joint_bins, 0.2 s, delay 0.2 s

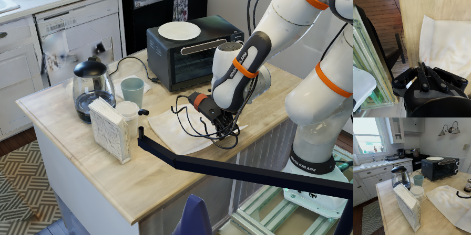R joints -12 -17 34 -175 25 160 99, 287 62 62, 2 -1 -100, 98 -18 2, 8. Camera -313 879 924, 55 -56 -62, -71 -71 0

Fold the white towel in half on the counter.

117 127 124 149 116 110 128 0
